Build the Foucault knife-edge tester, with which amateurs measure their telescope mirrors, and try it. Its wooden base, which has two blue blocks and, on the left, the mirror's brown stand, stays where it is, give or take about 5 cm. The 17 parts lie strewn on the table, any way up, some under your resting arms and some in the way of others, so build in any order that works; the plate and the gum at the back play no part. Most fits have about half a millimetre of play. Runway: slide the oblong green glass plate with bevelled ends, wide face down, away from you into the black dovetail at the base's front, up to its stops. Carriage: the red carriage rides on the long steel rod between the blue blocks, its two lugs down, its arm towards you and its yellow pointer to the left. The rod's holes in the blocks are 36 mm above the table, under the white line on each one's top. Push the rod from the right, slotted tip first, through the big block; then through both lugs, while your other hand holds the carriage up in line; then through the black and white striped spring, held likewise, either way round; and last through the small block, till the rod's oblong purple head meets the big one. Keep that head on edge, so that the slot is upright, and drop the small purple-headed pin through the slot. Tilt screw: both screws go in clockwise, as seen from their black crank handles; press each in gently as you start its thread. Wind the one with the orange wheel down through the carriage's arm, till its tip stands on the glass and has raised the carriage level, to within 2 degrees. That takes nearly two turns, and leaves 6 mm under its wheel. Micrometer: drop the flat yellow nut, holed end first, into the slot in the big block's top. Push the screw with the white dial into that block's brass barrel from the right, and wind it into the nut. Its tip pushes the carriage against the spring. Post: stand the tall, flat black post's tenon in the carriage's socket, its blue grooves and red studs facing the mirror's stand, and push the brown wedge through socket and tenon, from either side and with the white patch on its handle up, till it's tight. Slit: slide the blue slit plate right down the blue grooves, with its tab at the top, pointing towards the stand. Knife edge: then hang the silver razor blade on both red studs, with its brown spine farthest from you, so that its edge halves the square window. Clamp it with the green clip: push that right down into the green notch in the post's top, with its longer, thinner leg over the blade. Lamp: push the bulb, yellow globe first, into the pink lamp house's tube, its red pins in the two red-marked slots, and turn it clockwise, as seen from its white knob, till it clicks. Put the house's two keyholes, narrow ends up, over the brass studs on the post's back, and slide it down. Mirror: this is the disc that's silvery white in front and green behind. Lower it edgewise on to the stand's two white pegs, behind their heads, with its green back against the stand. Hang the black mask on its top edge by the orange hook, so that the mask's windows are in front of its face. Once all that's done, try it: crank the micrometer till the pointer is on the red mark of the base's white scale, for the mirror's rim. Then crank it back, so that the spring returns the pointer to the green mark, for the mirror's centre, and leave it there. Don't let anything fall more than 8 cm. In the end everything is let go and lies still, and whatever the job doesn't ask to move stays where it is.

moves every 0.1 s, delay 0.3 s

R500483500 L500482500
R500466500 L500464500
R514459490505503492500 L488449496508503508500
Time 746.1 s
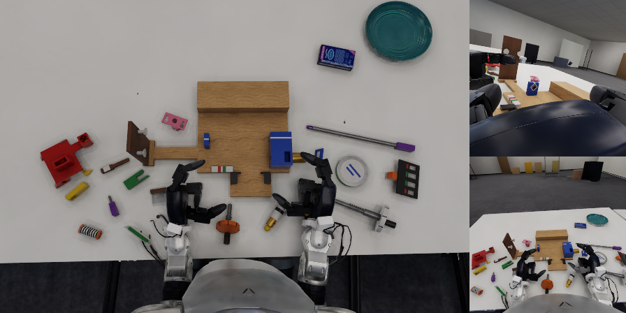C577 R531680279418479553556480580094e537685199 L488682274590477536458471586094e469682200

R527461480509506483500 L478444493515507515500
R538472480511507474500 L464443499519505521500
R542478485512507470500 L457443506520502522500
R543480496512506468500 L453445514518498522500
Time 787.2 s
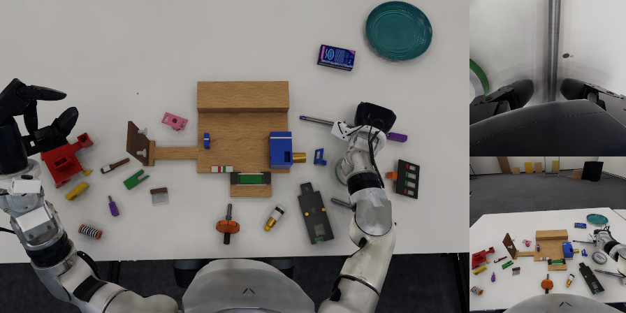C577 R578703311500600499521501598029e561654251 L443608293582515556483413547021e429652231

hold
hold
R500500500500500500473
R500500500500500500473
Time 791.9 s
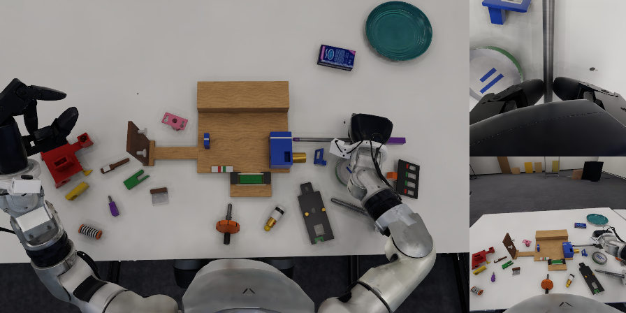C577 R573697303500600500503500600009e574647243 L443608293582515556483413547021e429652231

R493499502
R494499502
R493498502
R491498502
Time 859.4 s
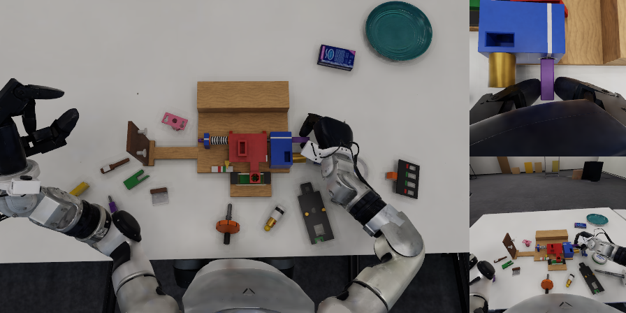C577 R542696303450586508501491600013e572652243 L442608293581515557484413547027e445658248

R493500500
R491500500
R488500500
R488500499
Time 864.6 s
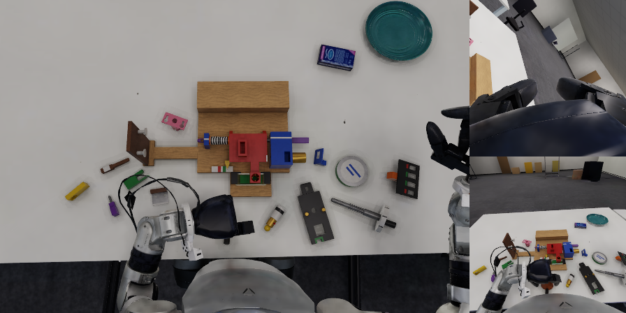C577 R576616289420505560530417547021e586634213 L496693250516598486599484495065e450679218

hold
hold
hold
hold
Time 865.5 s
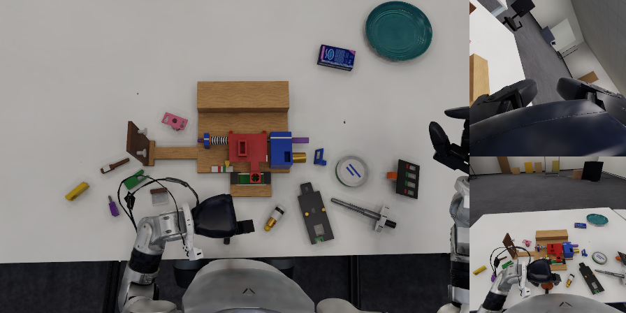C577 R576615289420504560530416546021e586634213 L497693250517597485598482497065e451679218

L500507499
L500506499
L500506500
L501507500
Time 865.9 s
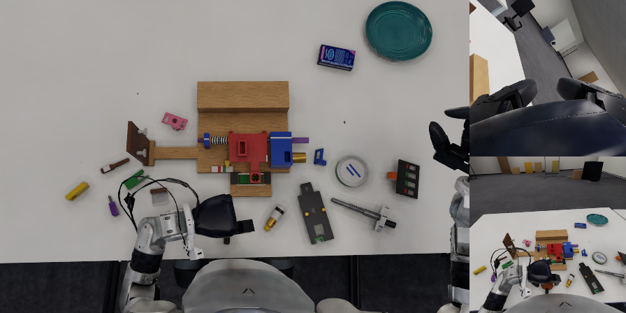C577 R576615289420504560530416546021e586634213 L497695250517597485598482497065e451679218

L501506499
L500503499
hold
hold
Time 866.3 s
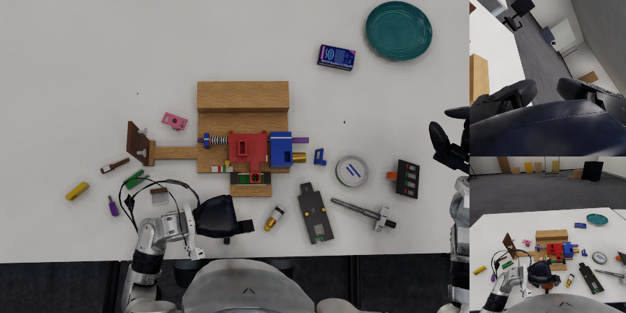C577 R576615289420504560530416546021e586634213 L497697250516598485599483498065e452680217

hold
L501500500500501499472
L501500500500500499472
L500500500500500500481
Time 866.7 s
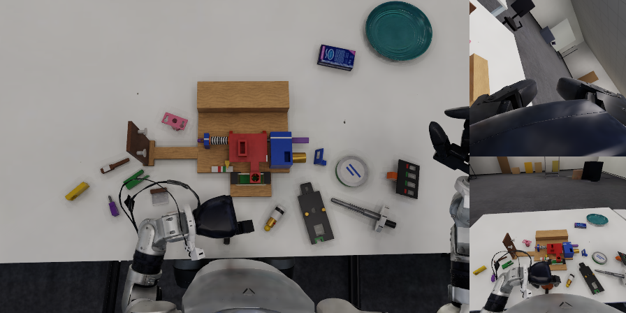C577 R576615289420504560530416546021e586634213 L497698250516598485599483498065e452680217

L500500500500500500489
L500500500500500500490
L500499500500500500490
hold
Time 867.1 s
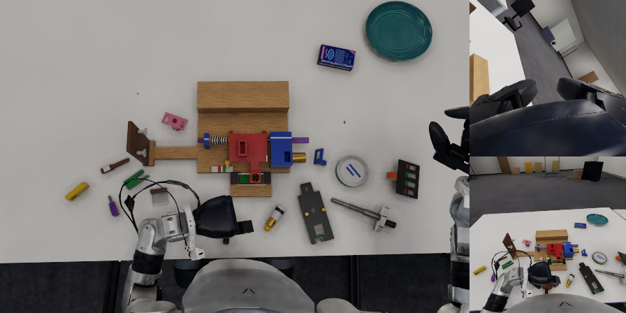C577 R576615289420504560530416546021e586634213 L497698250517597485598483498054e452680217

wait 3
L501494500
L501489500
L501483500
L500480500
L500486500
L500493500
hold
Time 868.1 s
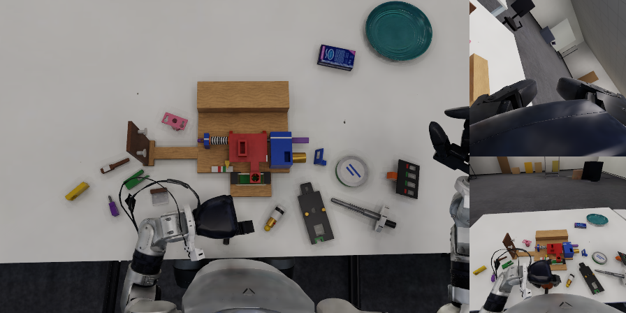C577 R576615289420504560530416546021e586634213 L497694250517598485598483498054e452680217

hold
L500499501500499499490e500500500
L502497503499498497490e500500501
L505493505498496495490e500500502
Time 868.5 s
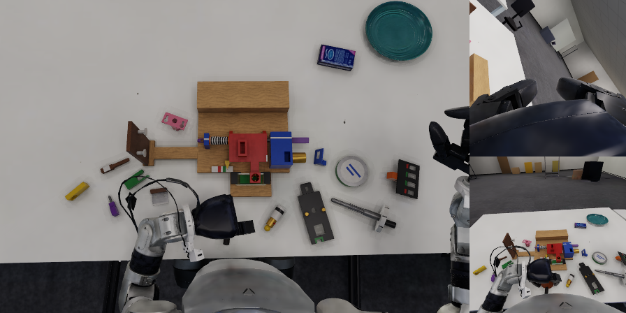C577 R576615289420504560530416546021e586634213 L497691250517597485598482498054e451679218

L509488506497495492490e501500503
L512484508495493489490e501500503
L514480510494492486490e502500504
L515477512492490484490e503501504
L515475513491488482490e503501504
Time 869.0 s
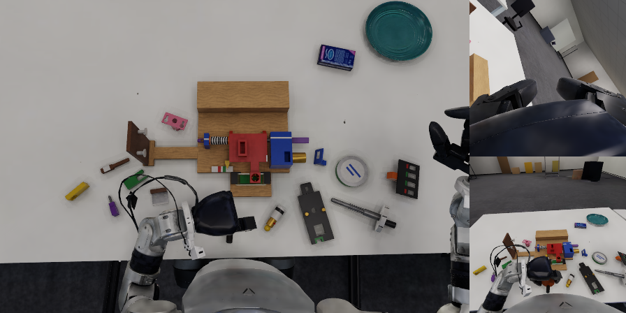C577 R576615289420504560530416546021e586634213 L499689251524596483597476503054e451679219

L515472515490487481490e503500505
L514471517489487480490e503500506
L513470519487486480490e504500508
L512472520486485480490e504500507
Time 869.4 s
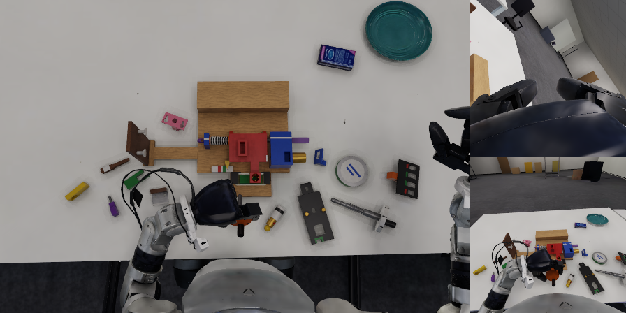C577 R576615289420504560530416546021e586634213 L504681255544587478590460518054e452679220

L510473521485485481490e504500507
L508476521484485481490e504500508
L506478521483485482490e504500508
L504482521482485484490e504500508
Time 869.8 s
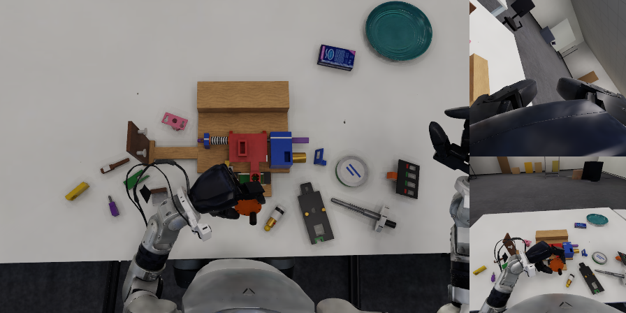C577 R576615289420504560530416546021e586634213 L509671262566570474574446540054e453679222

L504486520481485486490e504499508
L503491519480486488490e504499508
L502495517480487490490e504499508
L502499516481487492490e505499507
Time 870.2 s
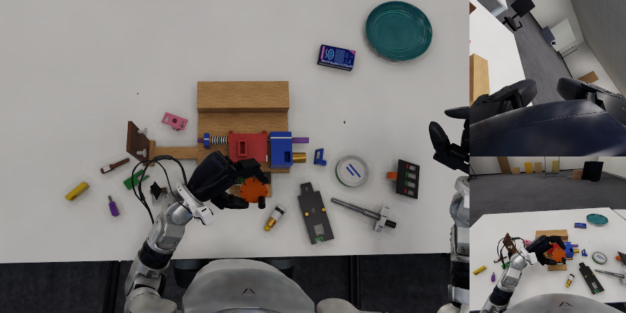C577 R576615289420504560530416546021e586634213 L511664269583549475553444564054e454679225

L502502513482488495490e505499507
L502505511483489497490e504499507
L501507509483490498490e504499507
L501508506485491499490e503499506
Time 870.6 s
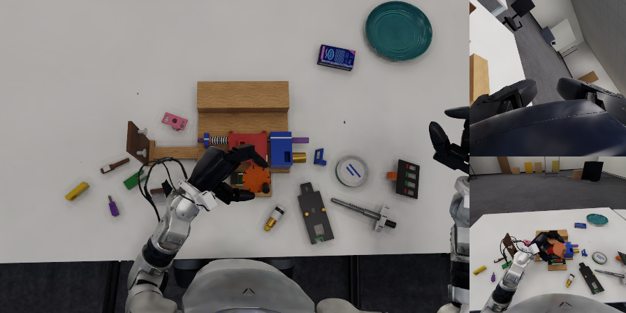C577 R576615289420504560530416546021e586634213 L512663275592533478535458584054e455679227

L501509504486493501490e503499505
L500509503488494502490e503499505
L500508503491494502490e503499504
L500507502493495502490e502499503
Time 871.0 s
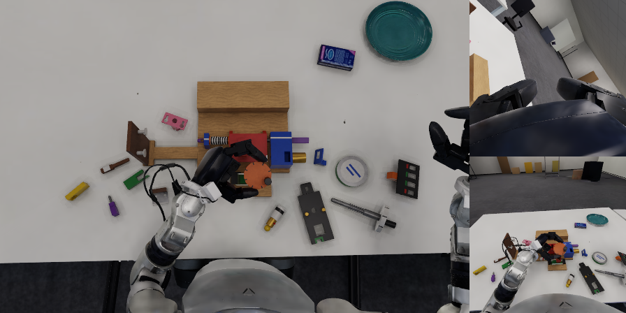C577 R576615289420504560530416546021e586634213 L513666277595527481525477594054e456679229

L500504501495497502490e502499503
L499501502498498502490e502499503
L499499502e501500502
L499498502
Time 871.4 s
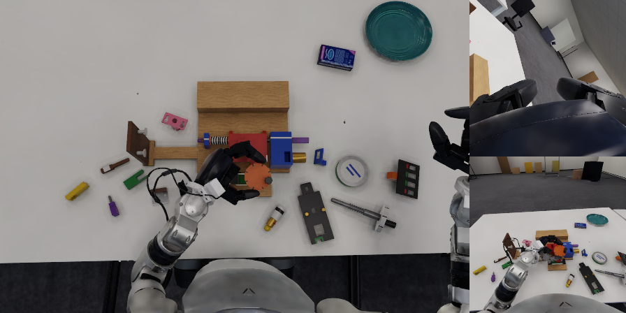C577 R576615289420504560530416546021e586634213 L513669277595527483521490597054e457678230

L500498502
L499498503
L499498503
L499498503
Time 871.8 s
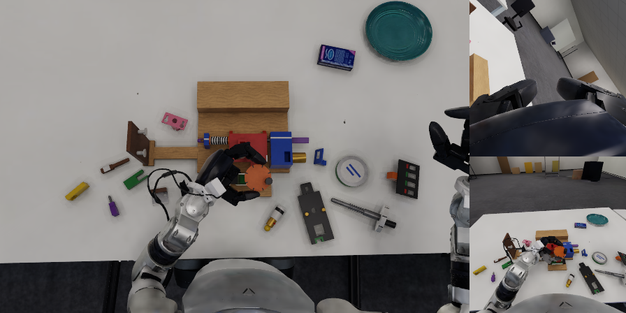C577 R576615289420504560530416546021e586634213 L513670277595527482521492598054e457678231

L499499502
hold
hold
L500503501
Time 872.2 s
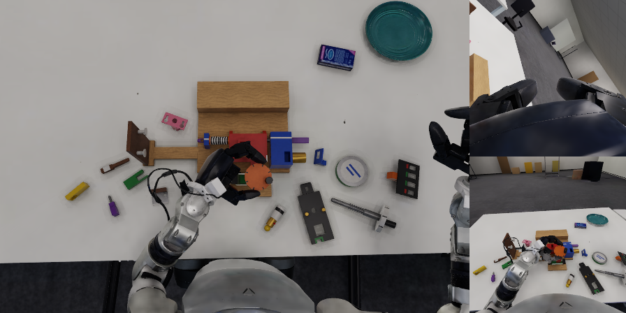C577 R576615289420504560530416546021e586634213 L513669277595528483520491598054e458678231

L500505501499499500490
L500506501
L500505500
L500503500
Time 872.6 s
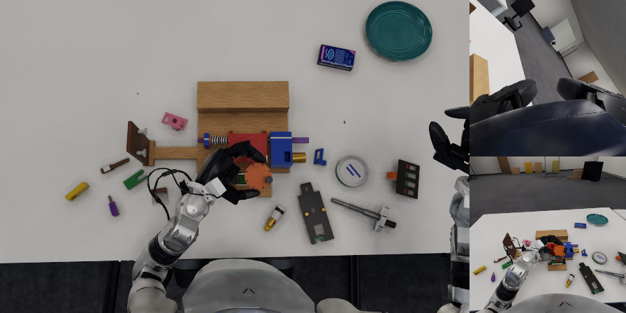C577 R576615289420504560530416546021e586634213 L513669277595528484520490598054e458678231

L500503499
L500503499
L500503499
L500502499
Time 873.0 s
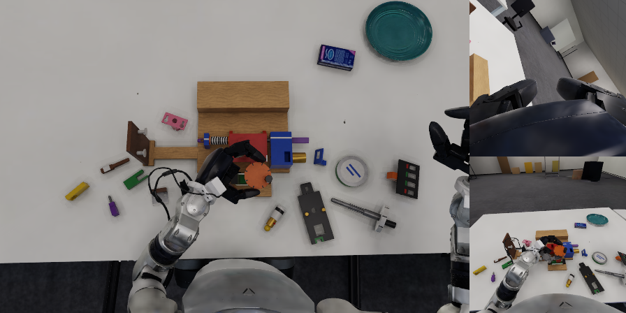C577 R576615289420504560530416546021e586634213 L513670278595528484519491598054e458678231

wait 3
L500502500
L500503500
L500504501
L500504501
L500504501
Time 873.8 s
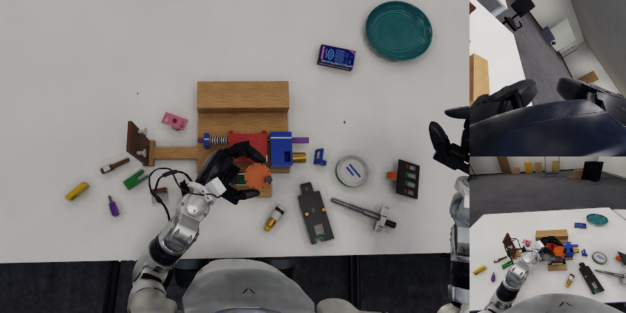C577 R576615289420504560530416546021e586634213 L513671278595528484519492598054e458679230

L500504501
L500504501
L500504501
L500504501
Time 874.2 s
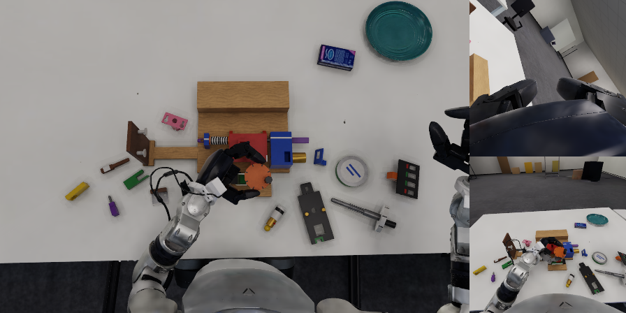C577 R576615289420504560530416546021e586634213 L513672278595527484519492598054e458679229

L500504501
L500504501
L500504500
L500504500
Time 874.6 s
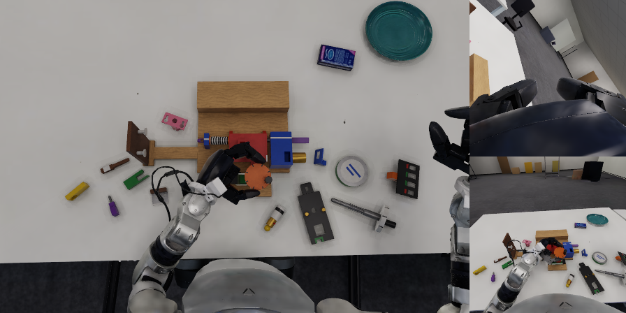C577 R576615289420504560530416546021e586634213 L513673278595527484519492598054e458679229

L500504501
L499505501
L499505501
L500506500
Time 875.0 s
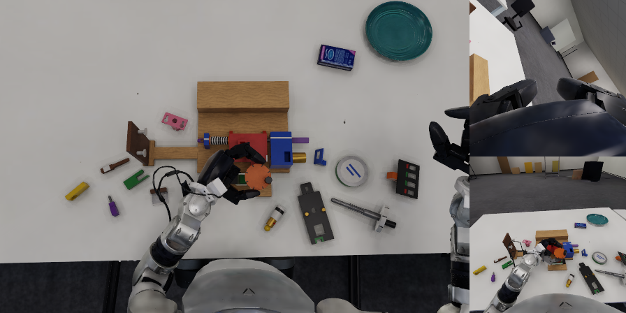C577 R576615289420504560530416546021e586634213 L514675278595527484519492598054e458679228

L500506500
L500504500
L500504500501501500490
L500504500
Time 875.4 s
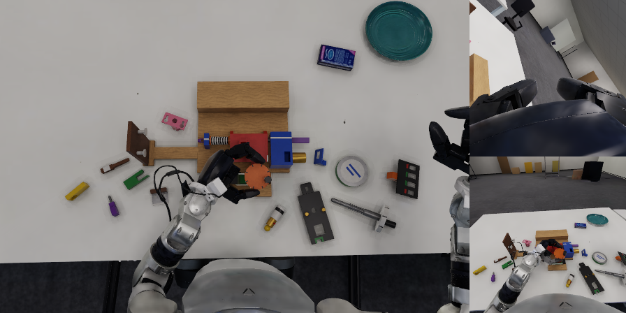C577 R576615289420504560530416546021e586634213 L513676278595527484519491598054e457680227

L500505500
L500504500
L500504500
L500504500
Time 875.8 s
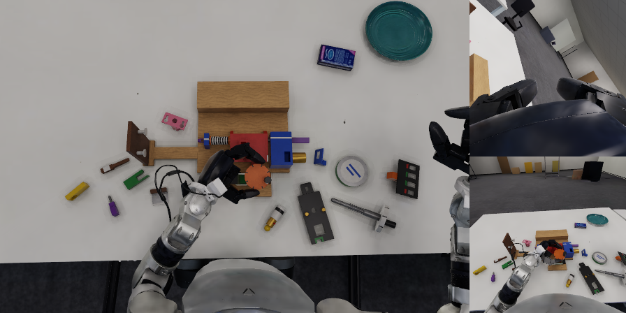C577 R576615289420504560530416546021e586634213 L513678278595527484519491598054e457680227

L500505500
L500505500
L500504500
L500504500
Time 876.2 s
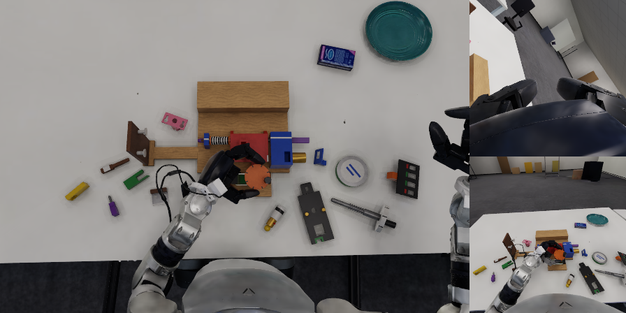C577 R576615289420504560530416546021e586634213 L514679279595527484519491598054e457680226

L500504500
L500505500
L500504500
L500503500
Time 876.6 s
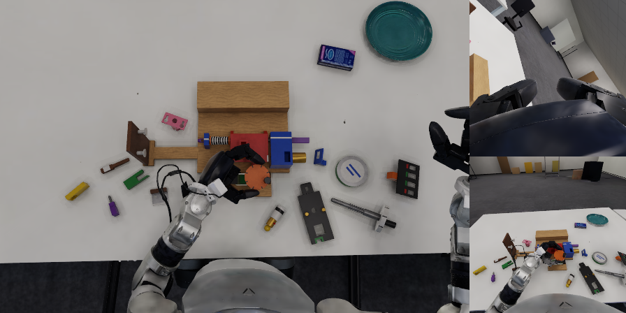C577 R576615289420504560530416546021e586634213 L514681279595527484519491598054e457680226

L499503500
L499503500
L499502500
L500500500500500500490
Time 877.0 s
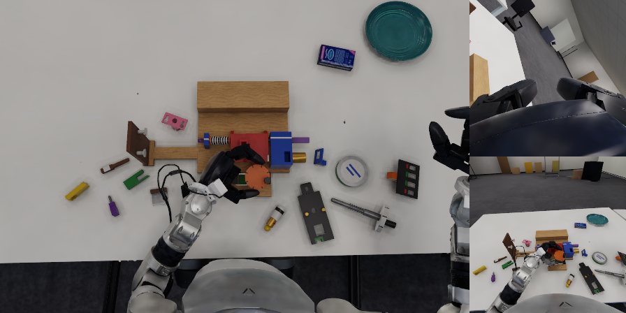C577 R576615289420504560530416546021e586634213 L514681279595527484520490597054e457680225

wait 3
L500498500
L500496500
L500495499
L500493499
L500491499
